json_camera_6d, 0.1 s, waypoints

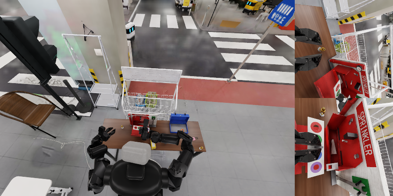R -60 323 1216, -16 2 99, 97 19 16, 6. L -349 320 1157, 34 -22 91, 91 33 -25, 26. Camera 1357, 1 -62 -79
{"right": {"position": [-0.060, 0.323, 1.216], "rotation": [0.185, -0.981, 0.049, 0.969, 0.191, 0.157], "gripper": 0.006}, "left": {"position": [-0.349, 0.320, 1.157], "rotation": [0.249, -0.915, -0.317, 0.908, 0.334, -0.253], "gripper": 0.026}}

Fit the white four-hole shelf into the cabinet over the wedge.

{"right": {"position": [-0.076, 0.312, 1.226], "rotation": [0.186, -0.981, 0.055, 0.967, 0.193, 0.166], "gripper": 0.000}, "left": {"position": [-0.349, 0.320, 1.157], "rotation": [0.252, -0.914, -0.317, 0.908, 0.337, -0.249], "gripper": 0.026}}
